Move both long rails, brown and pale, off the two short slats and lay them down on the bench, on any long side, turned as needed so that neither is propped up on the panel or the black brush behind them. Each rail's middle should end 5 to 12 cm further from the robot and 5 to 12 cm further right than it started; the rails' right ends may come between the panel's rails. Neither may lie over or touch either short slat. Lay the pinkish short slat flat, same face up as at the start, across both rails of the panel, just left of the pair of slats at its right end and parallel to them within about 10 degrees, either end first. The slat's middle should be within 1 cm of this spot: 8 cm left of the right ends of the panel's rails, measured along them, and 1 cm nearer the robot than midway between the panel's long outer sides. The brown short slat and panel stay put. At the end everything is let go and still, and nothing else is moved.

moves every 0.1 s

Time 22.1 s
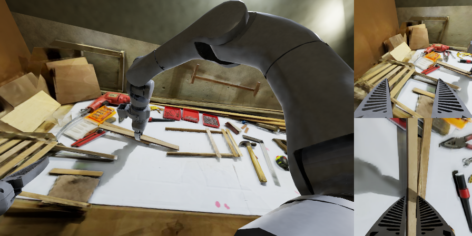C538 R479645383498598521514480597024e536514338 L411605305467551579592499539119e434575155 E474541

R499483499
R500494498
R500501497
R500501497
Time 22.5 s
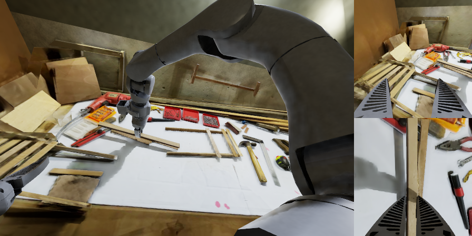C538 R478642384498598521514480597024e537511338 L411605305467551579592499539119e434575155 E474541

R500501497
R500501498
hold
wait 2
R505501503
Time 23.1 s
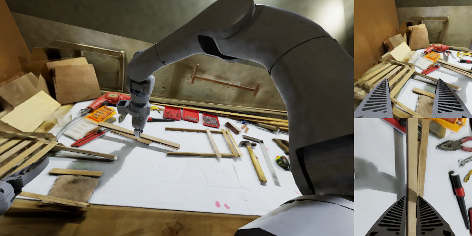C538 R478642383498598520514480597024e537511338 L411605305467551579592499539119e434575155 E474541

R510501506498500499500
R514501510498501499500
R512500511
R513501509499501500500
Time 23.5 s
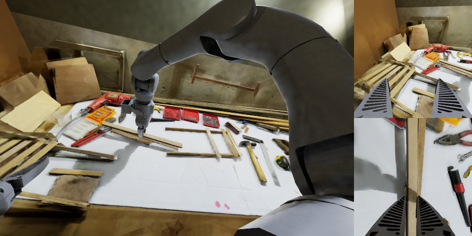C538 R483642385498598517516483597024e539511338 L411605305467551579592499539119e434575155 E474541

R513501510
R513500512499501500500
R513500512
R513500513499501499500
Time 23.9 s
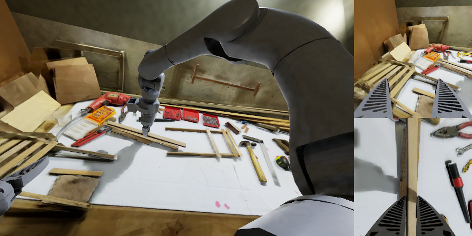C538 R488642388499599515517486597024e542511339 L411605305467551579592499539119e434575155 E474541

R513500512498501499500
R513501511
R514503509499500500500
R514503510498500500500
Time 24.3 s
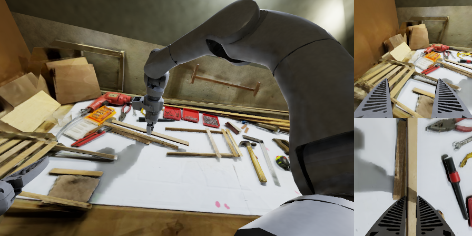C538 R492642391499599512518488598024e543512339 L411605305467551579592499539119e434575155 E474541

R514503511
R513503510499501499500
R514503509498501499500
R515503511
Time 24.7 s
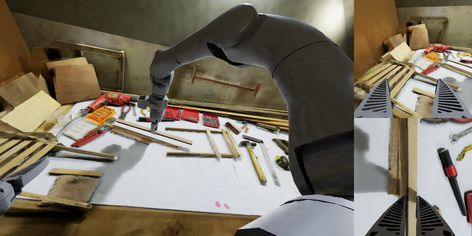C538 R497643395500600509519491598024e545513339 L411605305467551579592499539119e434575155 E474541

R512503509499501500500
R510507507
R510512507
R510515506499500499500
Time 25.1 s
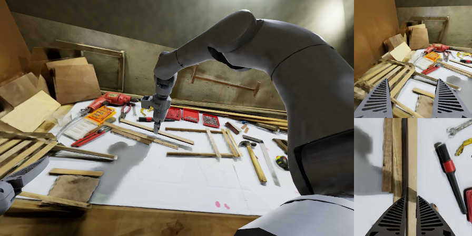C538 R500645397500600508520492598024e546516340 L411605305467551579592499539119e434575155 E474541

R508513505
R505514504
R503516502
R503513501
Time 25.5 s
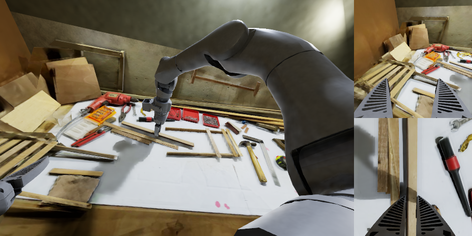C538 R502650398500600507521493598024e545520340 L411605305467551579592499539119e434575155 E474541

R503509501
R502507502
R502506502
R502504502
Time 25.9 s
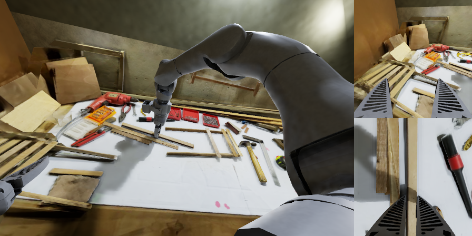C538 R502652398500600507521493598024e545521340 L411605305467551579592499539119e434575155 E474541

R502503502
R502503503
R502502503500500500514
R502501501500500500513
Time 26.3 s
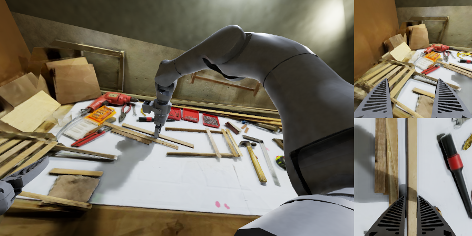C538 R502652398500600507521493598031e545522340 L411605305467551579592499539119e434575155 E474541

R501501500500500500509
hold
hold
hold
R500493499
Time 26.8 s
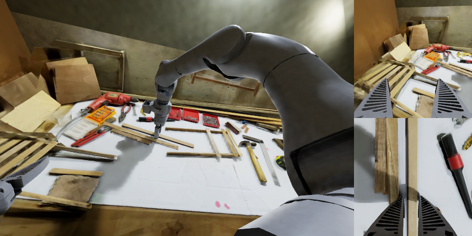C538 R502652398500600507520493598036e546521340 L411605305467551579592499539119e434575155 E474541

R500485497
R501478485497498501500
R501476473495497503500
R500478472495497503500
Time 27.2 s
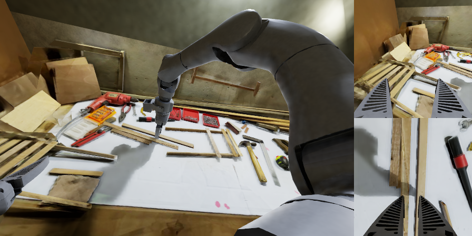C538 R503645390498600502518498598036e549514340 L411605305467551579592499539119e434575155 E474541

R500479476495498503500
R499487486497499502500
R499494497
R499498500
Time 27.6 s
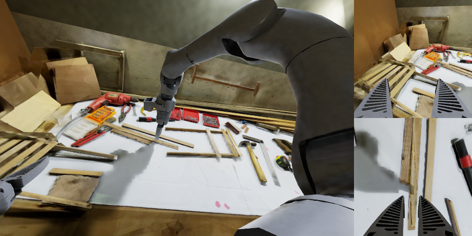C538 R503641385496600499516502599036e552509339 L411605305467551579592499539119e434575155 E474541

hold
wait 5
R500506501500501500500
R500512501500502500500
R500514500
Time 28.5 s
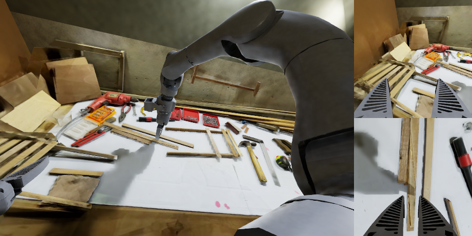C538 R503643387496600500517501598036e552511340 L411605305467551579592499539119e434575155 E474541

R499515499500502501500
R498516500500503501500
R499517498499503501500
R499513498
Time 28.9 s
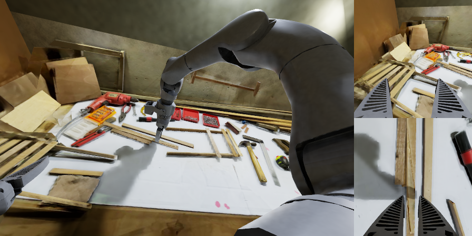C538 R504649387496600500520501598036e552514340 L411605305467551579592499539119e434575155 E474541

R498510498
R498509499
R498509499
R497507499
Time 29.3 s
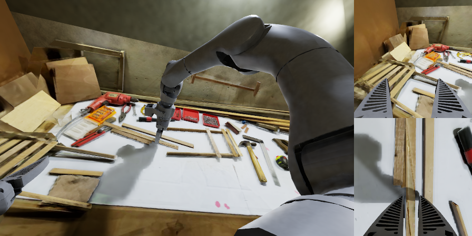C538 R504651387495600500521501598036e552516340 L411605305467551579592499539119e434575155 E474541

R497505498
R498503498
R498503498
R498502498
R498502498500501500495
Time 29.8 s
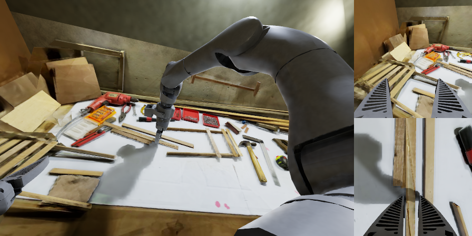C538 R504652387495600500521501598035e552517341 L411605305467551579592499539119e434575155 E474541

R498502498500501500495
R499502497499501500490
R500502498499500500490
R499500499500500500490
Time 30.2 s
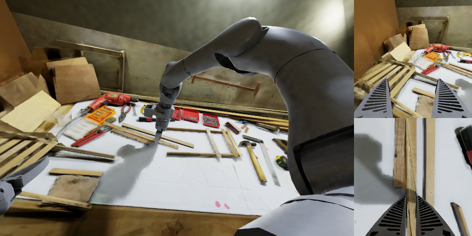C538 R503653387495600500521501598022e552517341 L411605305467551579592499539119e434575155 E474541

R500500500500500500490
R500500500500500500495
R500500500500500500495
R500496500500500500495
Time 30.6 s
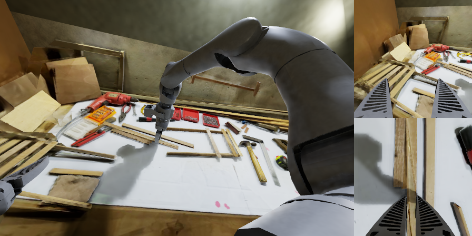C538 R503653387495600500521501598021e552517341 L411605305467551579592499539119e434575155 E474541

R500493500500500500505
R500485501
R500479501
R501476502
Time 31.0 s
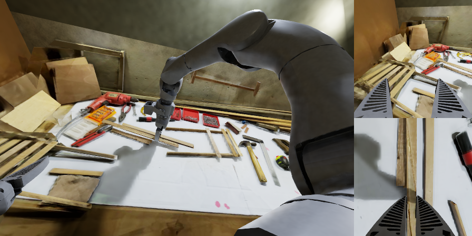C538 R503647386495600500521501598022e552514340 L411605305467551579592499539119e434575155 E474541

R501476502
R501485502
R502494502
R502499500
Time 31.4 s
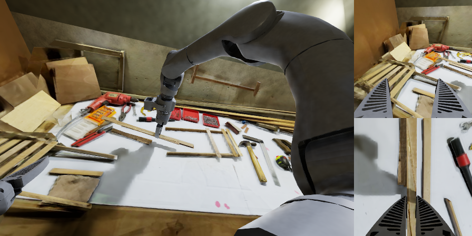C538 R502642387495600500521501598022e553510340 L411605305467551579592499539119e434575155 E474541

R502499500
hold
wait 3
R506501503
R511501506
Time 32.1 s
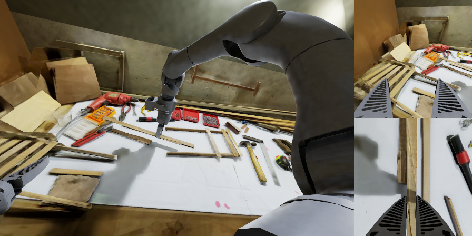C538 R505642387496600499522502598022e553510339 L411605305467551579592499539119e434575155 E474541

R512500509
R511499511
R507499509501499499500
R507499508
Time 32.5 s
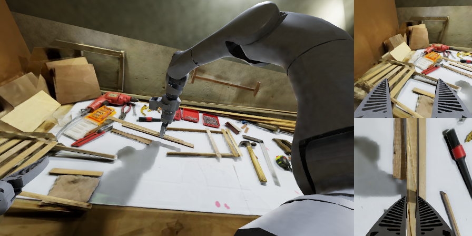C538 R509642389496600499522501598022e555510339 L411605305467551579592499539119e434575155 E474541

R510499509
R513500510
R512499511502499500500
R512499511
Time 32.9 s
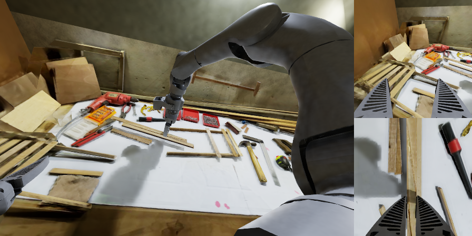C538 R514642392497600500521501598022e558510339 L411605305467551579592499539119e434575155 E474541

R512499510
R512500510e509506501
R509499510e508507501
R510501507501500499500
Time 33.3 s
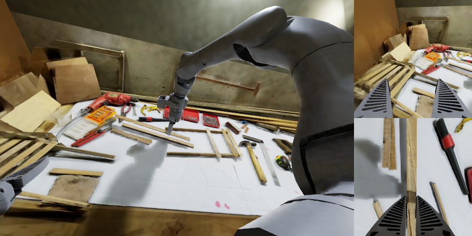C538 R518642395497600501521500598022e561511339 L411605305467551579592499539119e434575155 E474541

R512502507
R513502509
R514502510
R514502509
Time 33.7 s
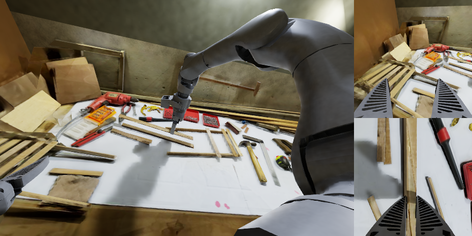C538 R523642398498600501521499598022e562512339 L411605305467551579592499539119e434575155 E474541

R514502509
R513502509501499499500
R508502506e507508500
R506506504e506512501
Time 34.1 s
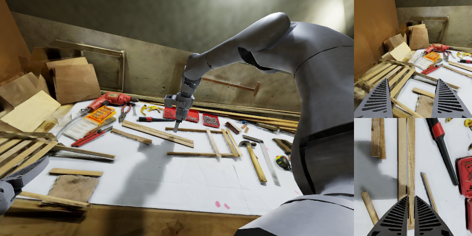C538 R527642401498600503520498598014e565513339 L411605305467551579592499539119e434575155 E474541

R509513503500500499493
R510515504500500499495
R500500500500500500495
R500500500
